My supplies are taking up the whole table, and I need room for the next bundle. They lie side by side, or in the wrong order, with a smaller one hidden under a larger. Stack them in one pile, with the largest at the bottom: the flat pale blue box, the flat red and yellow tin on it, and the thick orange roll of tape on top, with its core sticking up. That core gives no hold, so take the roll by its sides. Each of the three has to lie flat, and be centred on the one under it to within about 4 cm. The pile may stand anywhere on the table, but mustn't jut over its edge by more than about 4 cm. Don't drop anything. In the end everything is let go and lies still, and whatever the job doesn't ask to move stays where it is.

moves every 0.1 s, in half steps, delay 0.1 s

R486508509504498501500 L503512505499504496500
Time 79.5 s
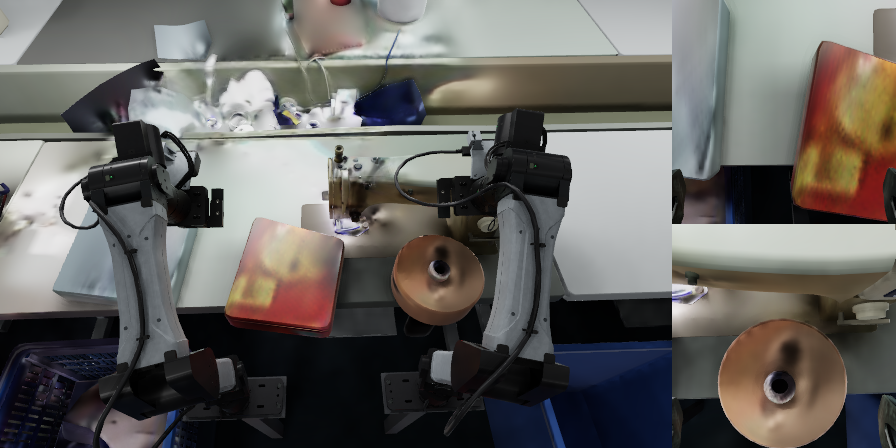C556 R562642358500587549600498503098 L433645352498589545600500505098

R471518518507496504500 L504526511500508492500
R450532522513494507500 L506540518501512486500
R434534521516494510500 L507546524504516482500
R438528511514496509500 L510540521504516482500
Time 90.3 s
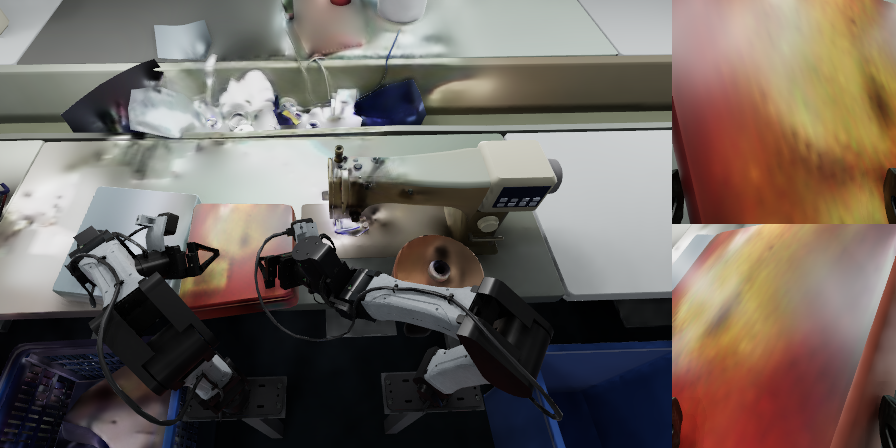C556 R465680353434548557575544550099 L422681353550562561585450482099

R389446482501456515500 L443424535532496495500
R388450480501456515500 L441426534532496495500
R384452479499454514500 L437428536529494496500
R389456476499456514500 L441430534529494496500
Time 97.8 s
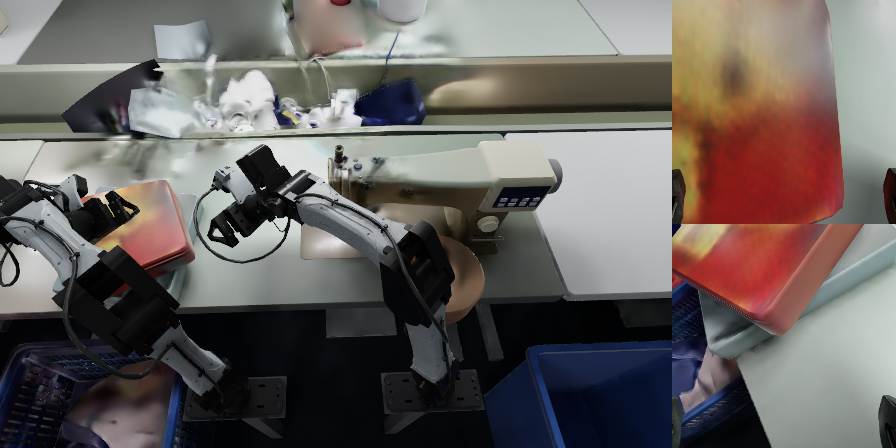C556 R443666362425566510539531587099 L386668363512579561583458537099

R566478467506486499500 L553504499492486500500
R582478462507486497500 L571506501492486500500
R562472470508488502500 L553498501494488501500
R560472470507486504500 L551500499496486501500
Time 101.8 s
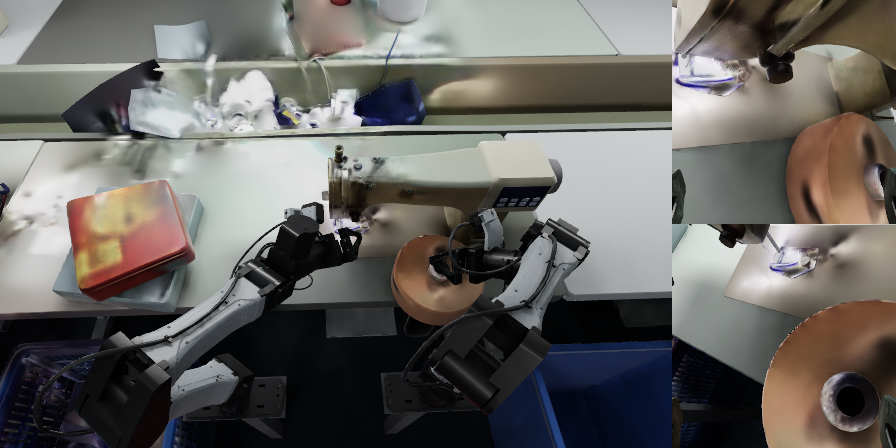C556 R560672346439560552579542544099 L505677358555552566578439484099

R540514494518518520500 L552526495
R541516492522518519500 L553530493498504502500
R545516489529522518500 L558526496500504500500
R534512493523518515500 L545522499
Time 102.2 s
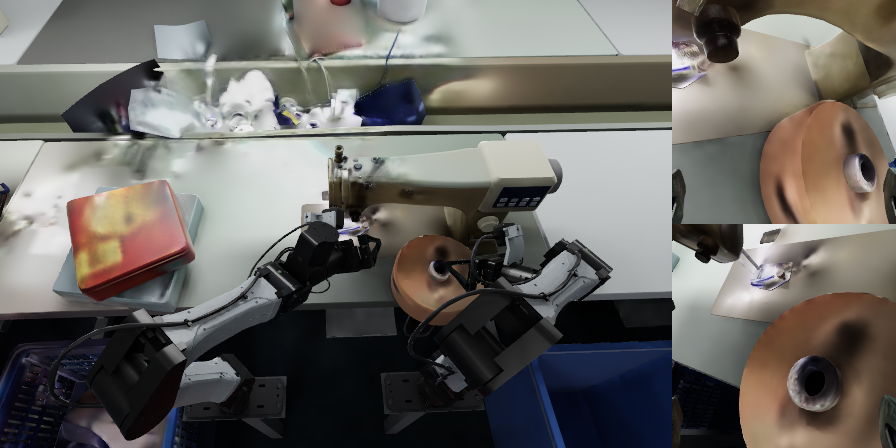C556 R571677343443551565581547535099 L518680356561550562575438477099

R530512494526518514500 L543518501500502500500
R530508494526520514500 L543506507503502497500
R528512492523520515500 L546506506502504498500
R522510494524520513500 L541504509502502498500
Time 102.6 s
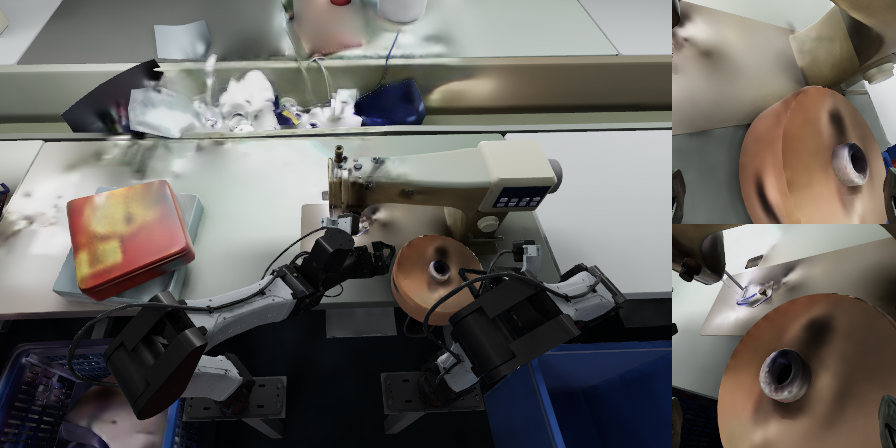C556 R576679341447543573582549531099 L523683355563550559573437474099

R517508496522518511500 L540494513
R517508498520516512500 L538486514505500495500
R515506499516514510500 L534484515505500495500
R510504500514512509500 L527484516
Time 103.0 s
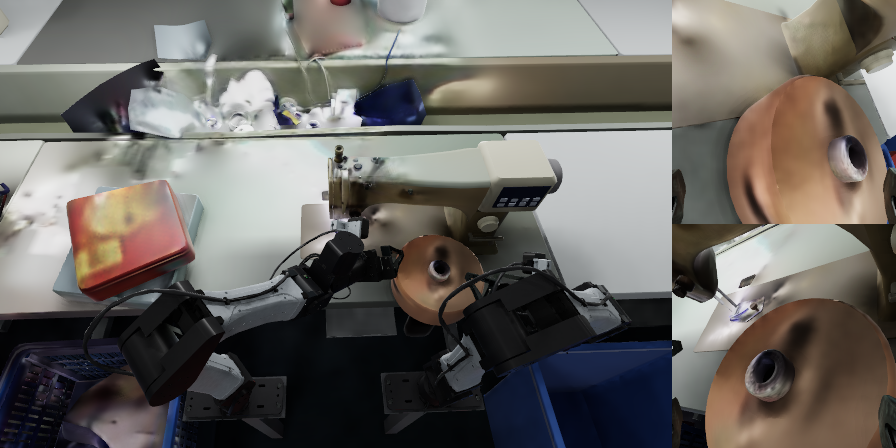C556 R579681340451536579582550528099 L527685354565549558572437472099

R506502499514514509500 L527486516
R509506498514514511500 L530486515503500497500
R509508498512514511500 L532486515
R509506498512514511500 L528484514505500495500
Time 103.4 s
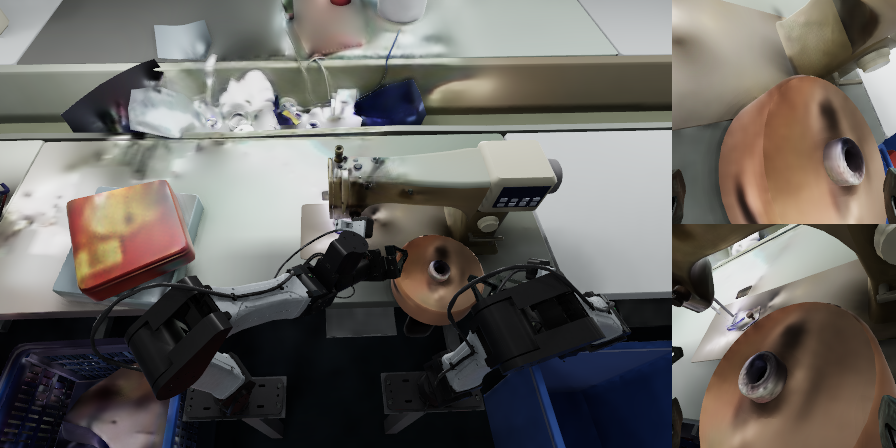C556 R581683339454532583582552525099 L530685355566548557572437471099

R504502501510510508500 L524484513505500495500
R503500503509508506500 L518486512
R502498502507506506500 L516490512
R500498502507506506500 L514488511
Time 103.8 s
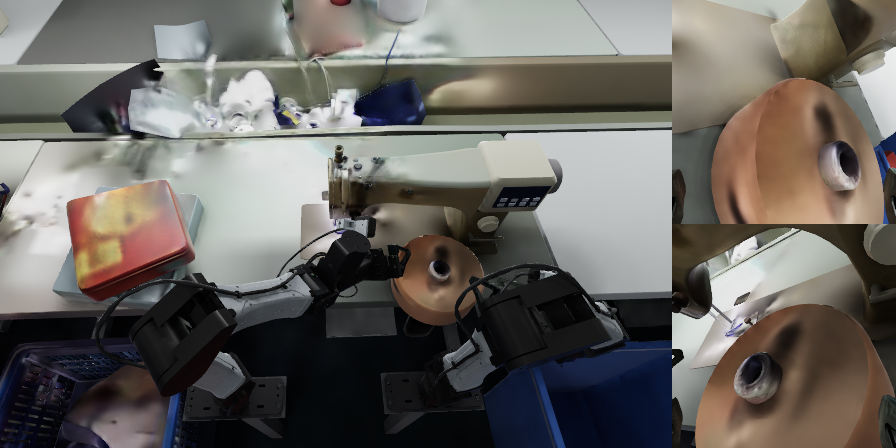C556 R581683339455530584582552525099 L531685355567547558571436470099

R500498502507506506500 L514488511
R499498504505506505500 L512488509
R500498502505504505500 L507492506
L503496505
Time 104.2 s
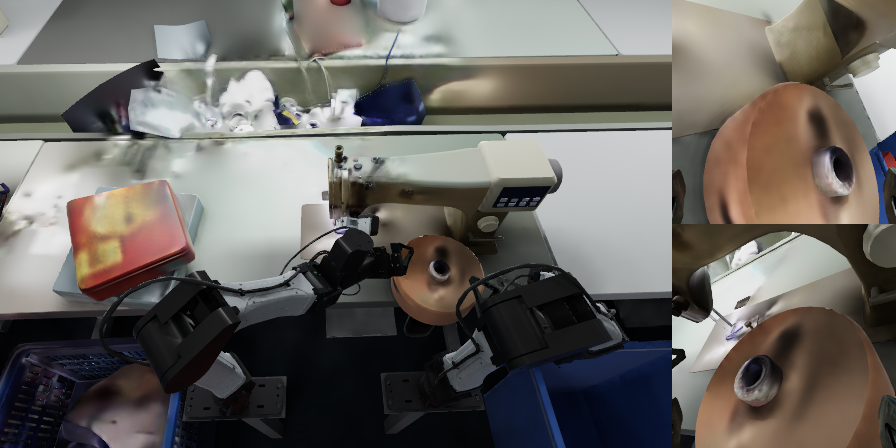C556 R581683339456527586581553525099 L533683356568546558570436469099

hold
hold
hold
hold
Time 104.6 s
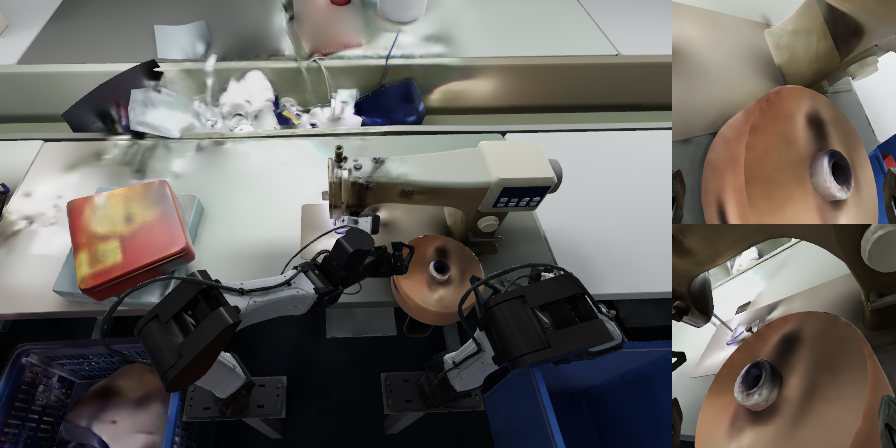C556 R582683339457526586581553525099 L533683356567546558570436469099

hold
R500516500 L504514499
R502534500 L509530498
R504560501 L513558497
R504574501 L512584492495500505500
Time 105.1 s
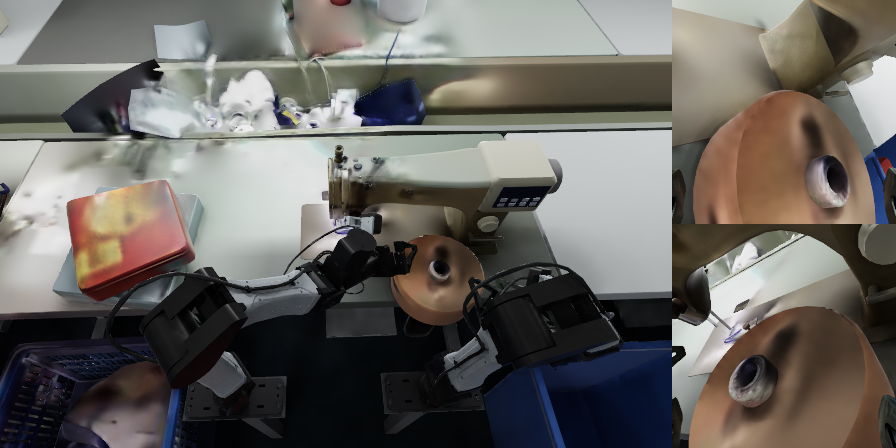C556 R582688339457526586581553525099 L536684358569542559568434467099

R500570502 L509596486492500509500
R495560503 L506600481492498510500
R485536505 L512572480492498509500
R474518509 L515552479492498509500
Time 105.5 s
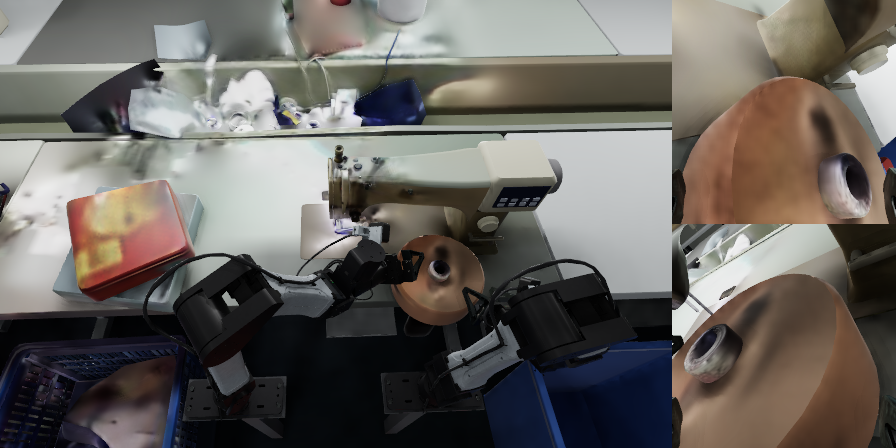C556 R581700339457526587582552524099 L541695356569544558569435468099

R478504508 L507532485494498507500
R479496510 L512516492
R481492510 L515506497
R479492512 L518506494
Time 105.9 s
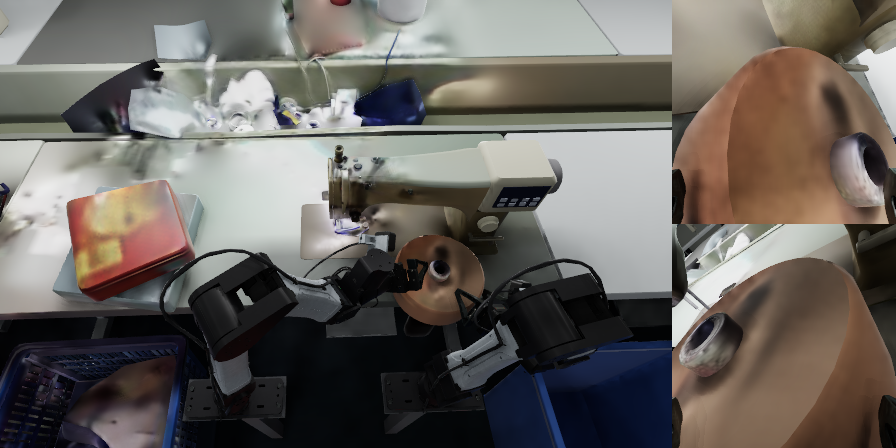C556 R577700340457526587581553524099 L544697354568545558570435468099

R483492511 L511510494
R486492509 L511512494
R486494509 L514510491
R484494509 L517510489
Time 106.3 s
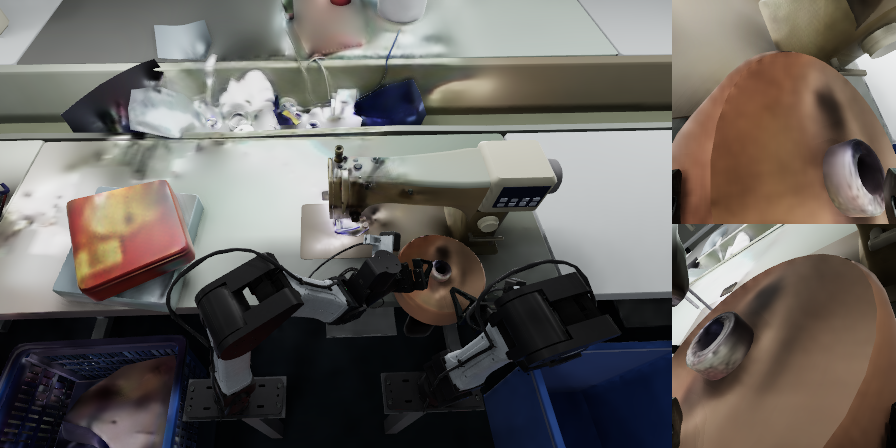C556 R576700340458527587582553523099 L545697355566545561571436470099

R479492510 L522508484
R480492508 L520508482496506499500
R480492508 L519508479494508499500
R482494506 L519506478494510499500
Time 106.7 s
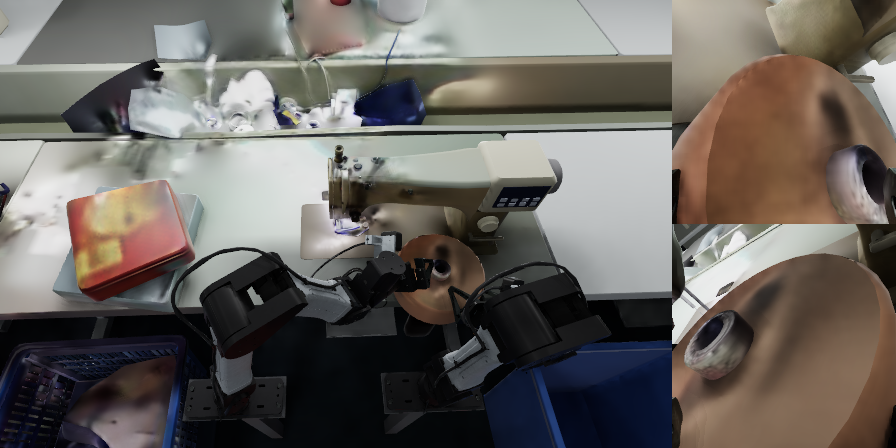C556 R575700341459528587583552522099 L546698356563545563573438471099

R484492507 L519506478494510499500
R485494505 L522506476495512497500
R485494505 L520506476493512496500
R487494505 L520506476493512496500
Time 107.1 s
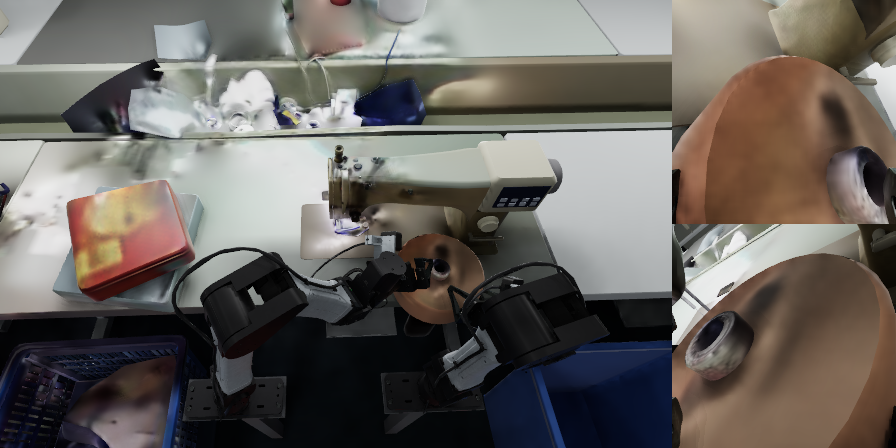C556 R575700341459528587583552523099 L545698356562545564574438472099

R487496503 L522506476493512496500
R487496501 L520504476493512496500
R487496501 L522504476493514496500
R487496501 L520504476493514496500
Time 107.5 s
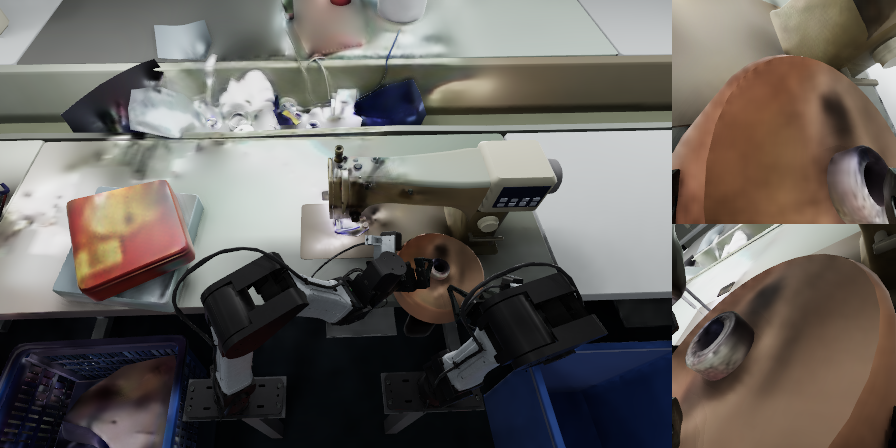C556 R575700341459528587583551523099 L545698357562545564574439472099

R487498501 L520504476493514496500
R487498501 L522504476493514496500
R487498501 L522504476493514496500
R489498502 L522504476493514496500
R489498502 L522504476493514496500
R489498502 L522504476493514496500
R489498502 L522504476493514496500
R489498502 L522504476495514497500
R489498502 L522504476495514497500
R489498502 L520504476493514496500
R490498500 L522504476493514496500
R488490499496496507500 L525482471492522490500
R484482499496496509500 L530458467491532486500
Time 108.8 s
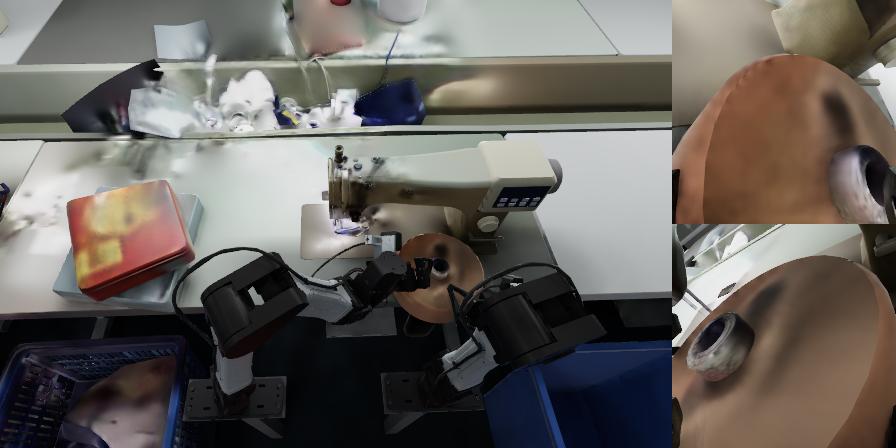C556 R575699342458527587582553523099 L545698357561546564574439473099

R484464499496496509500 L535434462491534484500
R486452499499496506500 L539410459494534482500
R478446495 L535392452498532479500
R471446492 L527374453502532474500
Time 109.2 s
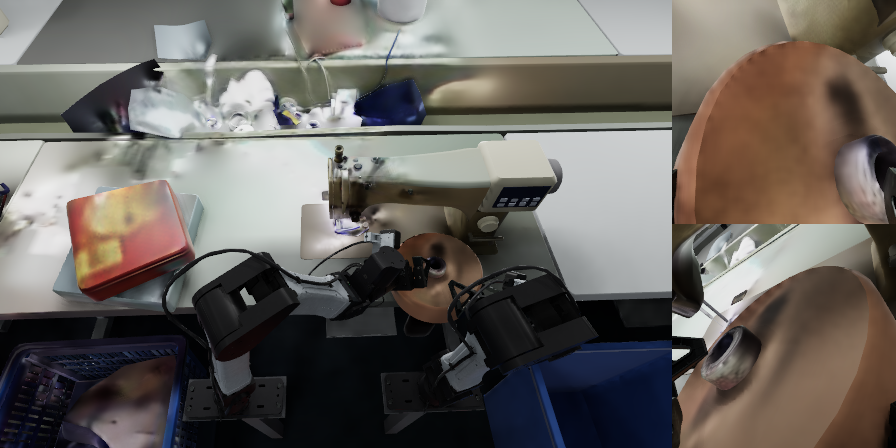C556 R573692341457526587579557522099 L543698354562554558576441474099

R456452486 L509360457506528471500
R445460482 L497354456509528467500
R429474477494496501500 L478370452509526469500
R418486474491494504500 L462394447507526475500
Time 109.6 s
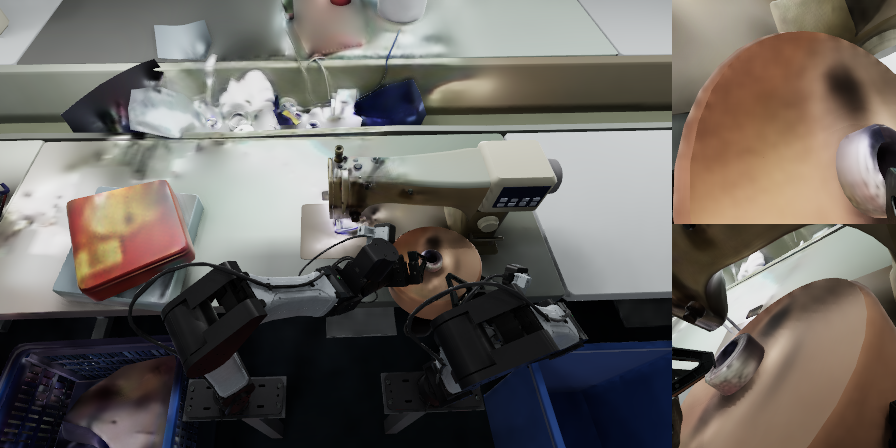C556 R567681340459523588582551524099 L538686353564551558574438473099

R411494475488492510500 L455418443505524478500
R413494477489490512500 L453430441505522478500
R438500485489492514500 L479442444504524480500
R440498485488490516500 L479448444502520482500
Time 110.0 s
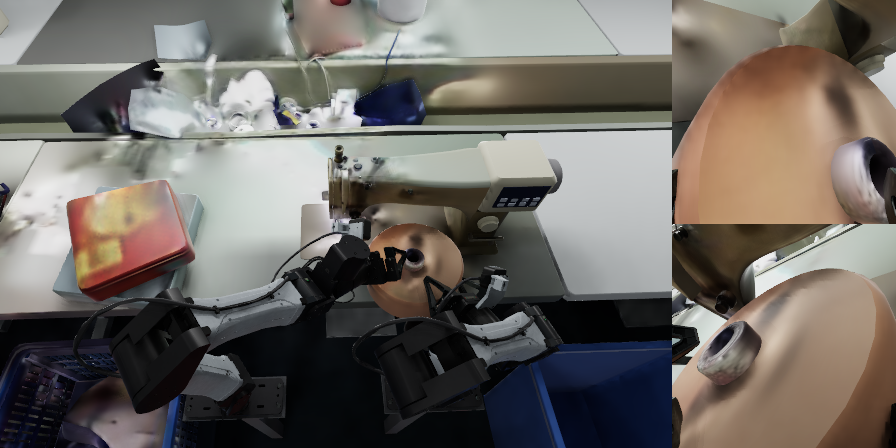C556 R554679336457524587582551526099 L525680351562548562574437475099

R432490485490488518500 L469454442502516482500
R442492485490490516500 L479460444500518482500
R440488483491488521500 L477458444500512480500
R436482482493484523500 L470464440498508481500
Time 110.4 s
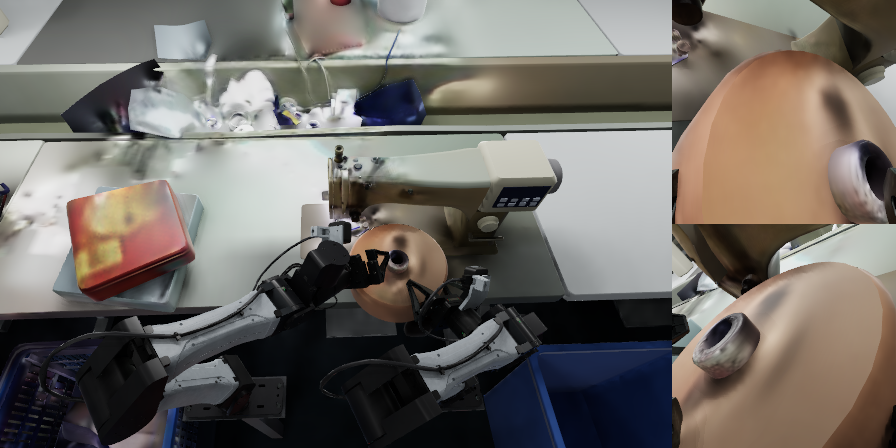C556 R545678334450526583579552531099 L514676347558547567576438478099

R444480486496486520500 L477470444498508481500
R448472487497484522500 L483466445498504479500
R445466488496478526500 L480472442496498483500
R439456489498470526500 L474476441493490484500
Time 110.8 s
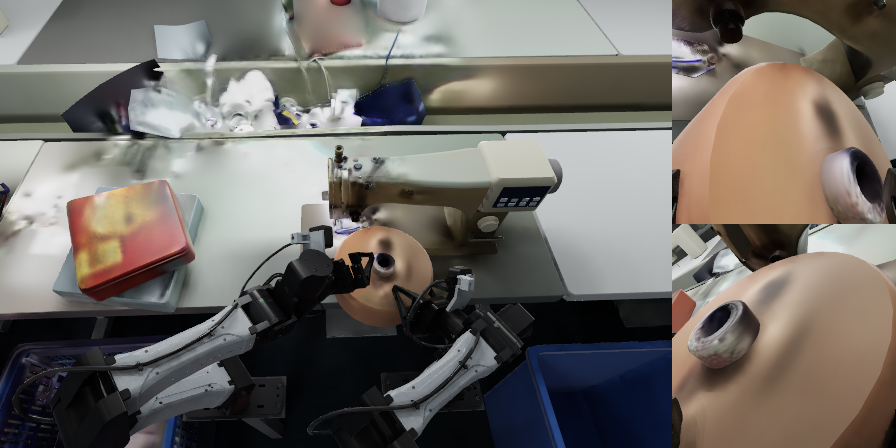C556 R538678332443529577577551538099 L507672343553545572576438483099

R439448491496468530500 L474472447494486482500
R436446492491466533500 L474474460494484482500
R432444492489464534500 L472466469496482481500
R426444492489464530500 L468456479498480479500
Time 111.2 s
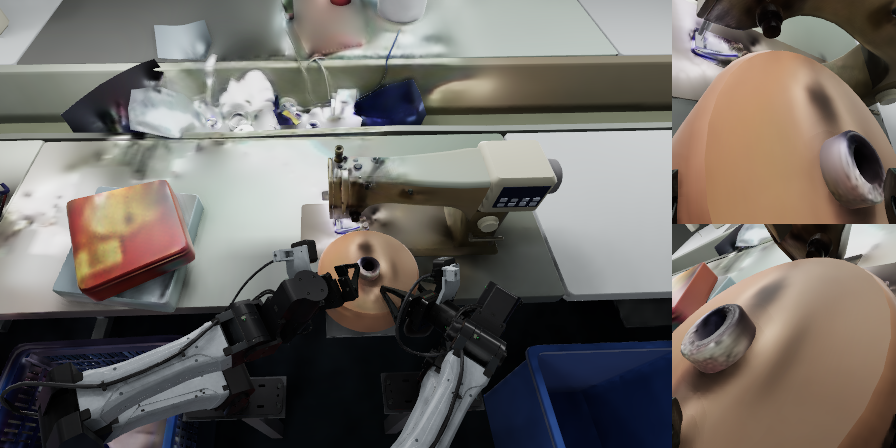C556 R531675333433530568572549549099 L499672336543549576579439494099

R424448494488462526500 L464442488501478478500
R417450496487462522500 L458430497503480476500
R410454499488462520500 L453428502505482477500
R404454500488462518500 L450428506505486477500
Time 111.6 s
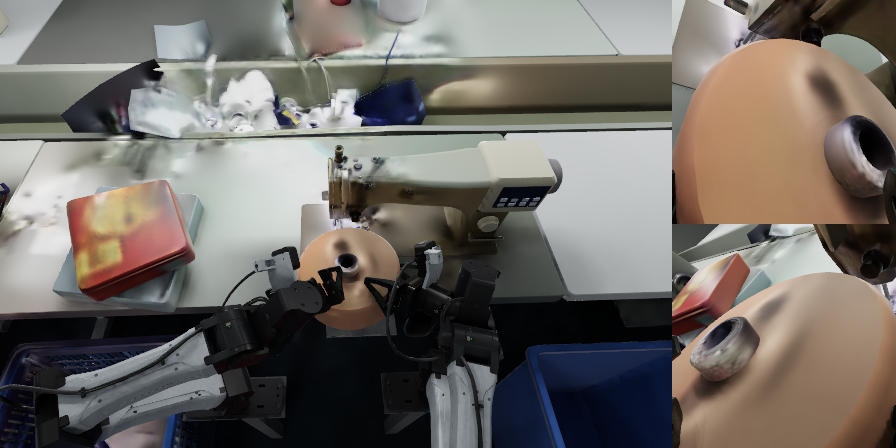C556 R519669338423528557562549561099 L487669334531550581580441506099

R402454497488462516500 L449430509505488478500
R422458491491468514500 L468440507505494478500
R420442491497466514500 L472448506506500481500
R411420493509462514500 L468458505503502486500
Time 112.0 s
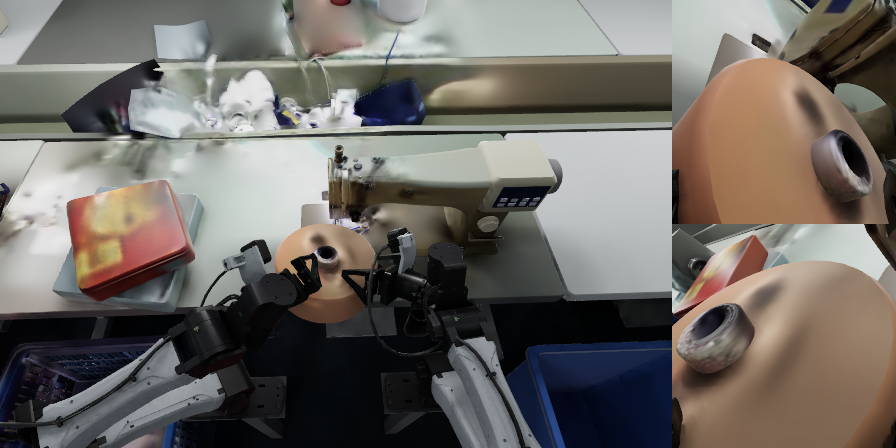C556 R510672340419533549558555559099 L478662336525547585576437512099

R416412492513462515500 L475466503503506488500
R415406494515460516500 L477468503502506490500
R408402499517458518500 L473470502502508490500
R415398498519460518500 L480474500502510490500
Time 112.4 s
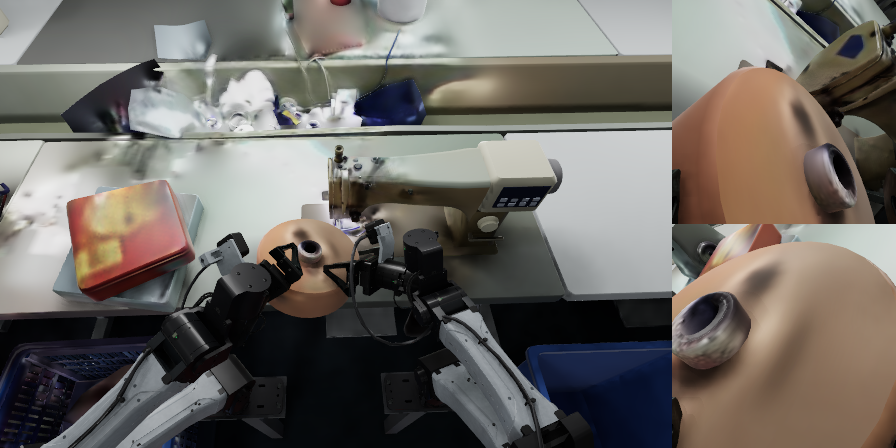C556 R499671344415535539553558562099 L468658338517546587574435519099

R411398495519458518500 L482474500502510492500
R406396498521454519500 L479476504501508494500
R415398494520456521500 L487478503504510493500
R413398494520456521500 L487476503504512493500
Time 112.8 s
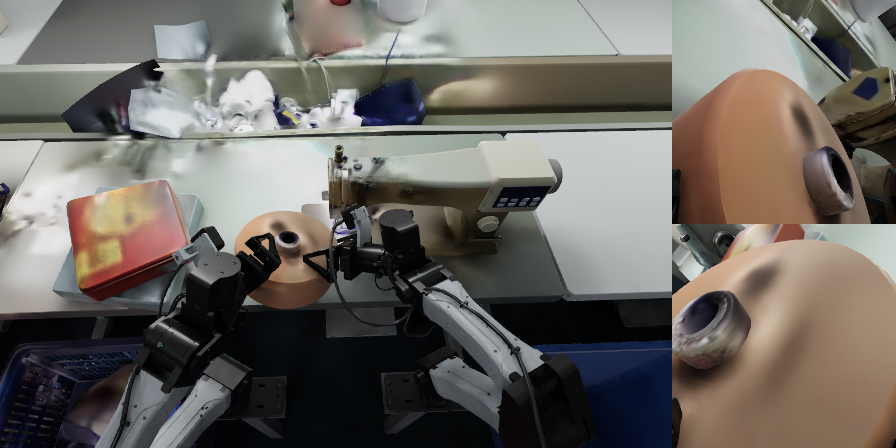C556 R489668348412535531547558567099 L458654340509545589571435526099

R405398494520452521500 L482476506503510495500
R412398491520454521500 L492476507505512495500
R411400493520456521500 L492480510505514497500
R407400494520456521500 L484484517503512497500
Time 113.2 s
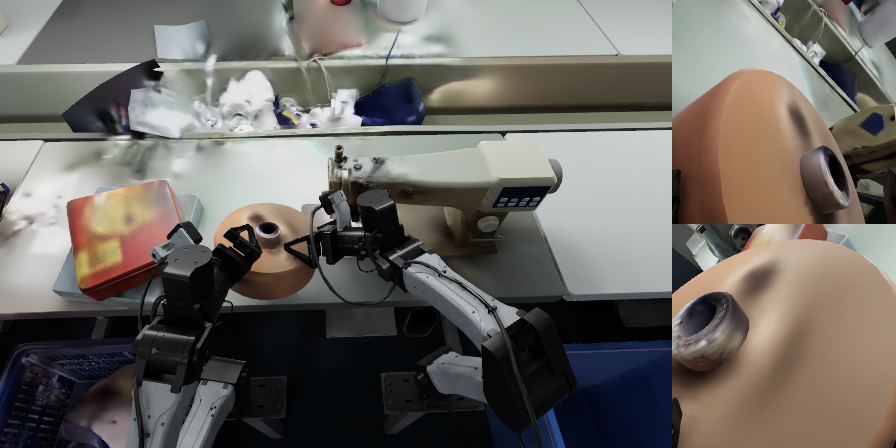C556 R478664353409535522540559570099 L449651341501544590568434532099

R412402489520456523500 L490484518503514495500
R410402491520458523500 L487482522505516497500
R404400492520460523500 L480478524507516497500
R406400490520460523500 L485478523507518497500
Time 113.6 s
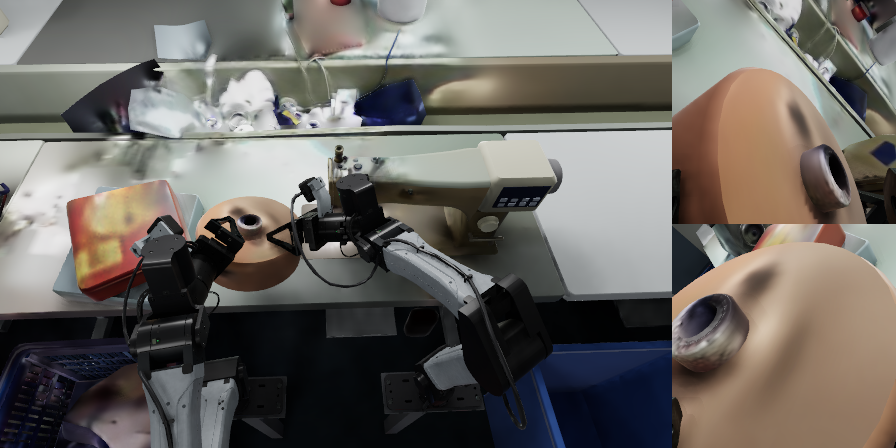C556 R469662358408535516535559573099 L440649344495544589565434537099

R404402488518464522500 L482478525507520497500
R399404486516466520500 L476476527509522498500
R404408481516468520500 L478476526511522498500
R402412481514472519500 L478476526511526498500
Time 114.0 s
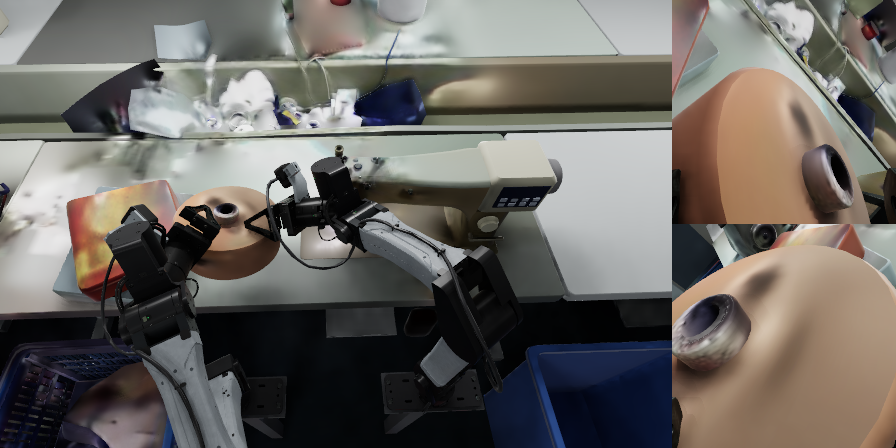C556 R457659363407534513531558576099 L428647349490545589564434540099

R396412482512474519500 L476474526511528498500
R398412480512476519500 L476472526513528499500
R396416478512480519500 L476474526513530499500
R393416475512482519500 L472472525515530499500
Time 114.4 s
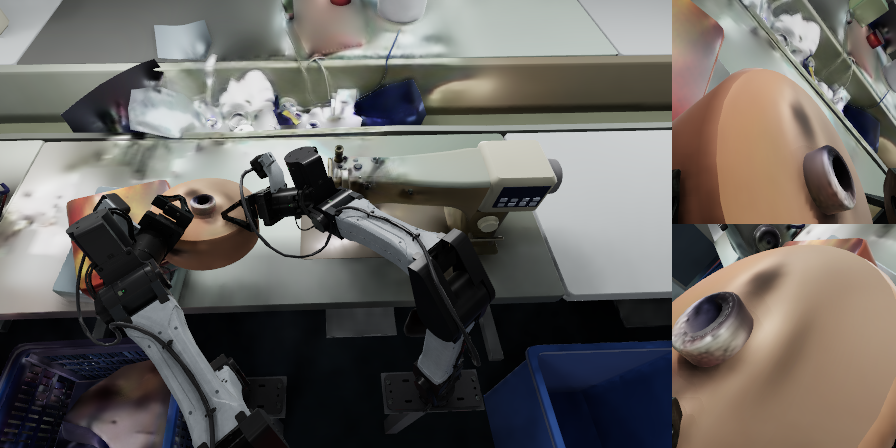C556 R445657367407534513532557576099 L416646353492546588563434541099

R395416473512482519500 L475472523514530501500
R394416471512484519500 L473470523516532501500
R392416471512486519500 L470468524516532501500
R394418469512486519500 L473470523516532501500
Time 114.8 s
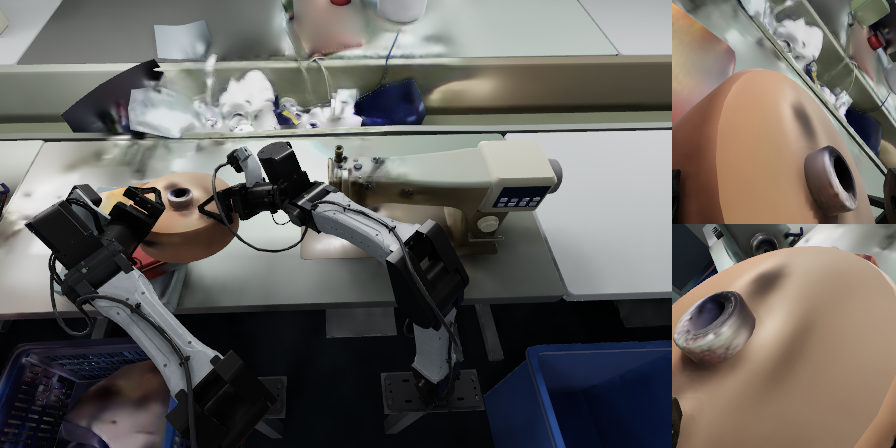C556 R434656369407535516534556576099 L404645356494546589564433539099

R393424467510488519500 L471472522516532501500
R391426464510490519500 L469472522516532501500
R398426462510490519500 L475474519516532501500
R398430462510492519500 L473480519515532499500
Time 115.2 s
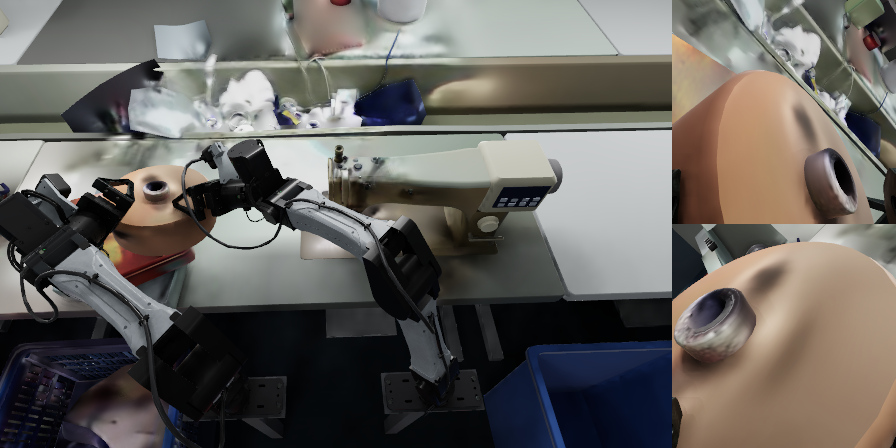C556 R421656371409535520538556574099 L390644360499544590567434534099

R393430463510494519500 L471480520515532499500
R404430461512492521500 L480478518515530499500
R404436459512494519500 L478482518516530499500
R400438460510494519500 L473482519516530501500
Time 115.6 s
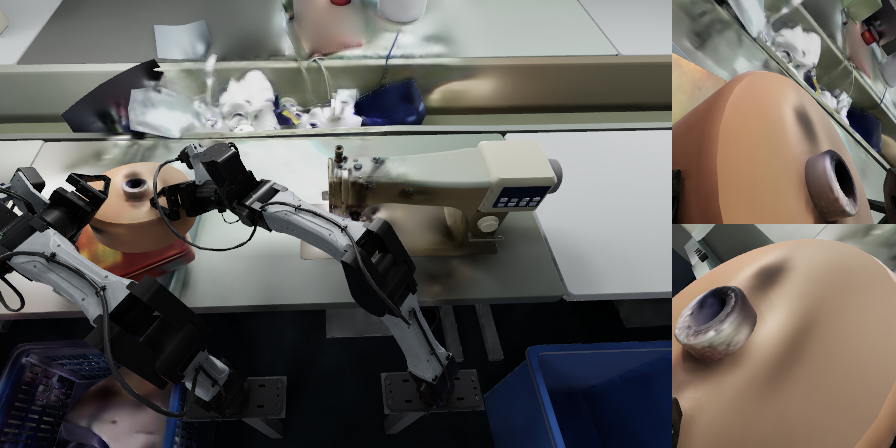C556 R412656372410535525542555572099 L380645363504545589568434530099

R413436459512492519500 L489482514516528499500
R415444457510494519500 L487488514515526499500
R413446457510496519500 L483490515515526497500
R409448456512496521500 L476496517515526497500
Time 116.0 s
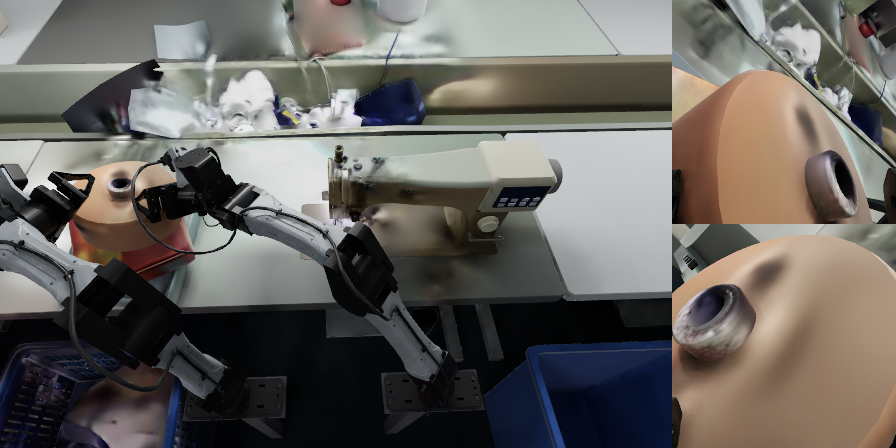C556 R403658373412535531546554570099 L371646366509544589571434526099

R412458452510494519500 L479508514513524495500
R423464451510490519500 L489514512513522495500
R430462452510490521500 L497512512515520495500
R445464453510488521500 L511514506515516495500
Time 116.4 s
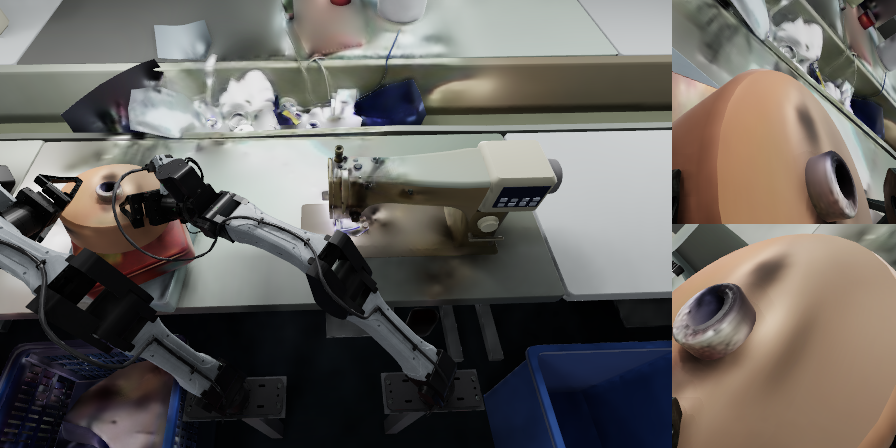C556 R395665373414537535550554568099 L362653368514545588572434522099

R455464453511486523500 L520518502513514495500
R461468455512484521500 L529524500514512493500
R467486452509484516500 L533542497511512488500
R469484452509484516500 L536544495509510488500
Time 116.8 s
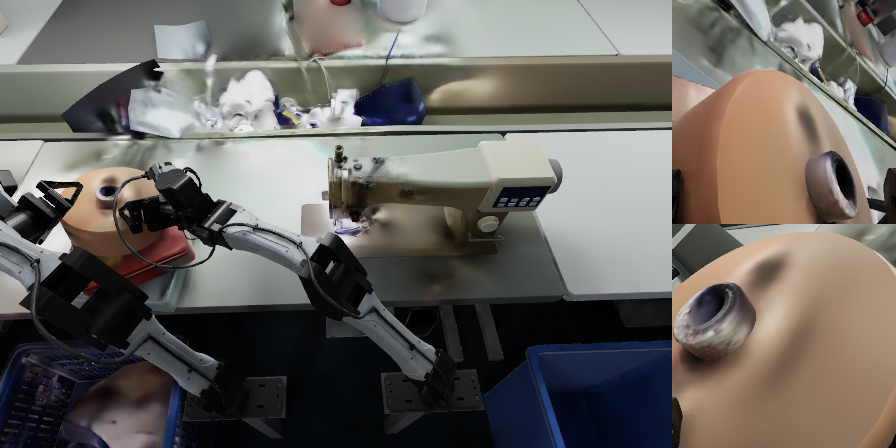C556 R393668374413532537549554569099 L360658368514544589574435520099

R472498449506484511500 L540540496509510486500
R481510465503490505500 L534536495505508487500
R490524481500494500500 L527530489501504488500
R509510498500498498500 L506508481500502492500
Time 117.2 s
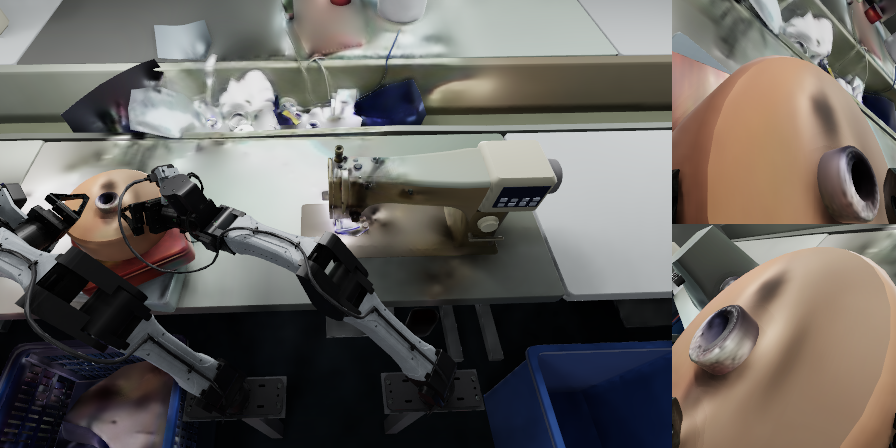C556 R393669374412528538547553571099 L360664368513545589573435522099

R524500513500502498500 L489498473499502494500
R530488523500504498500 L477488473500500498500
R544442534503504503500 L458452468505500505500
R562394546505506505500 L446422464505500507500
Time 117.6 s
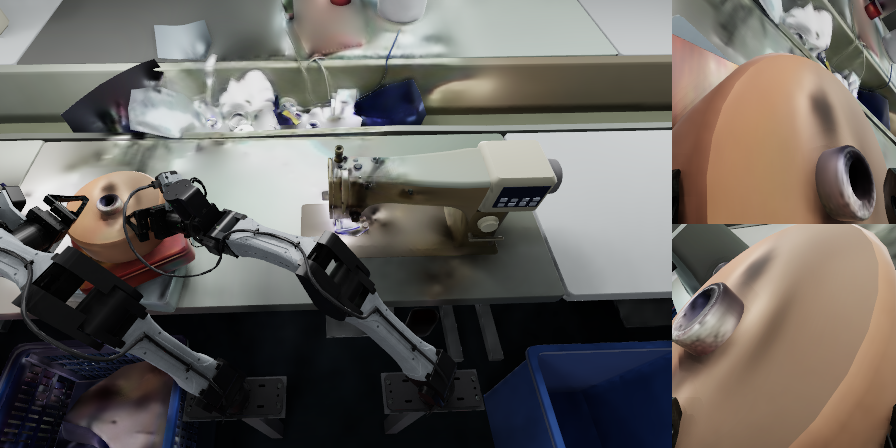C556 R395673372412533535548553570099 L360663367518546587568430522099

R553396546509508508500 L446440464506498511500
R540400552514510513500 L456476466505498515500
R529426545512510511500 L475508472500498508500
R522450540511510506500 L479516473497496505500
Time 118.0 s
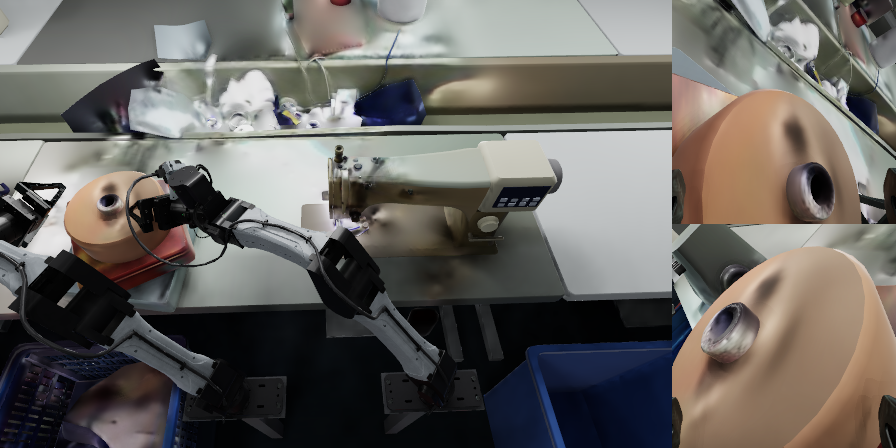C556 R399666373412533533547554570099 L356653366518542589570431518099

R520452539511510506500 L479514473497496505500
R522452542511512506500 L481512473497494505500
R519452537511510506500 L483510476497496505500
R515452528509508508500 L489510483
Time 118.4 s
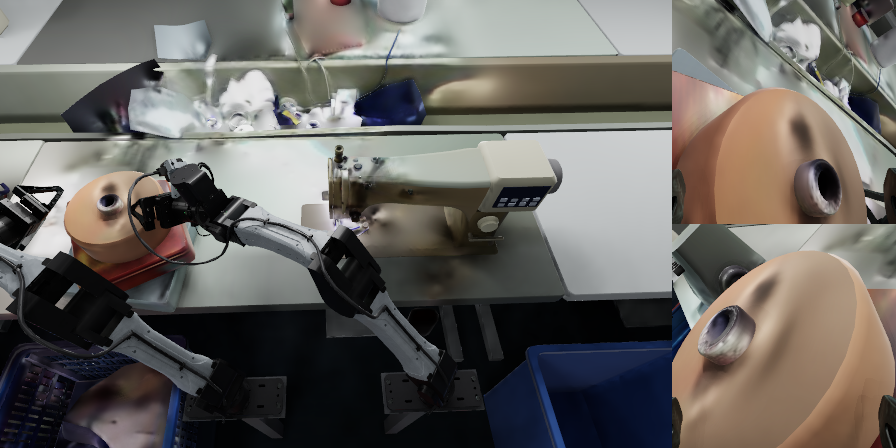C556 R401665376412533535548553570099 L353654363516543589571433519099

R507456516509506508500 L496510491
R503466507505504507500 L498508498
R500482502 L500508498
L500506498
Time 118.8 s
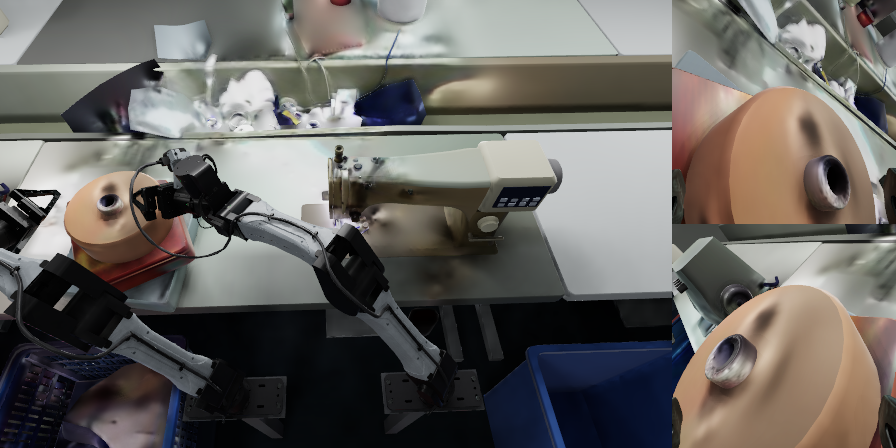C556 R401659378412529538548553570099 L353654363515544589573434520099

R498506500 L502506498
R498508500 L502504500
R498508500 L502504500
R498508498
R498508498
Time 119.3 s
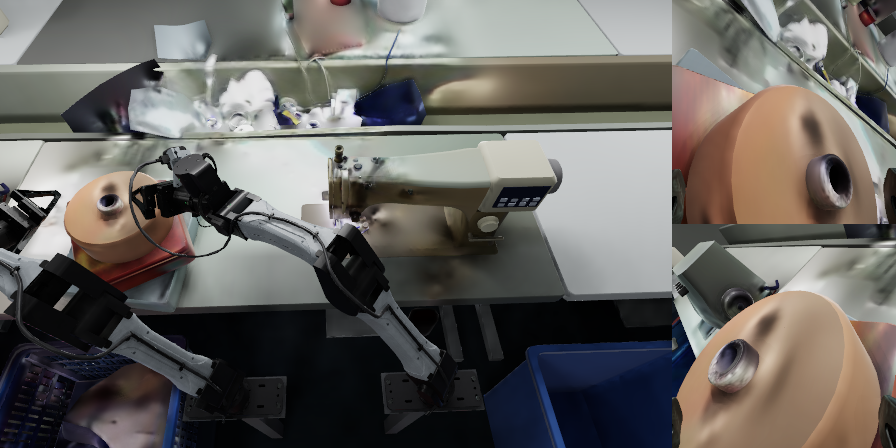C556 R401659378412528539548553570099 L353655362515544588572434520099

R498508500
R498508498
R498508498
R498508498
R507496495 L505486495
R516484491 L511474488
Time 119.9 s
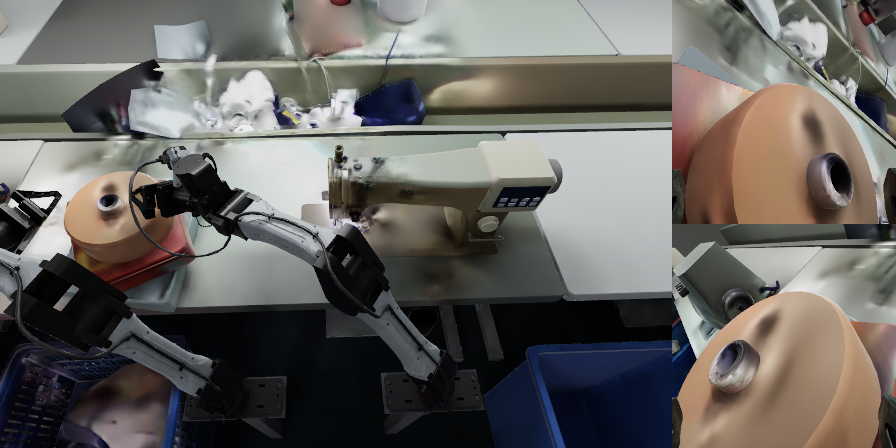C556 R401659378412528539548553570099 L354656362517545588571432521099

R534464483 L522454476
R553446474 L526430467503500507500
R568444470 L531416460505500515500
R570454470 L533410460509500522500
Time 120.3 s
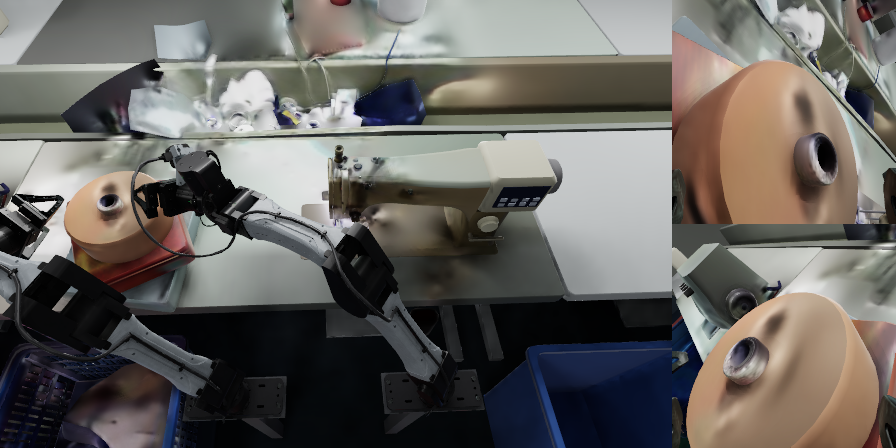C556 R407652374412528539548553570099 L357654358519546587564427524099

R560476480 L534418466509502522500
R548496484 L537434469508504518500
R542510486 L535454473507504514500
R538512486 L530462476508504512500
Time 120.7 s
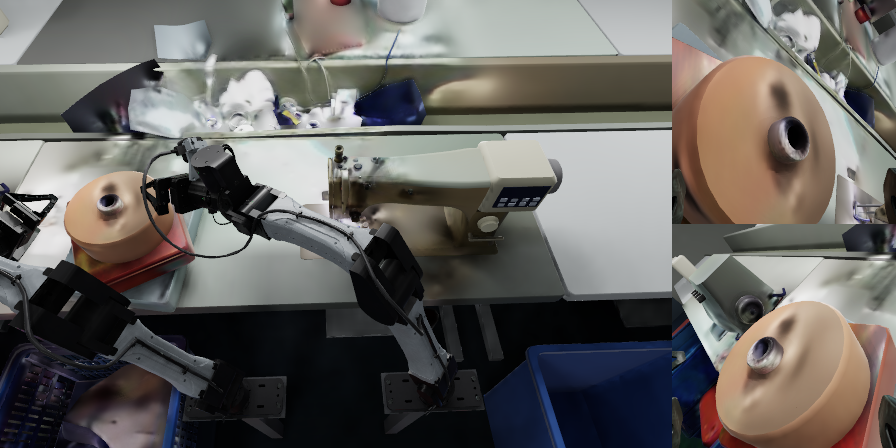C556 R417647371413528540549553570099 L361647352517546587568431524099

R535506489 L529460480508502512500
R531500490 L526458483508502512500
R526502491 L526458485508502512500
R522504491 L523462487506502510500
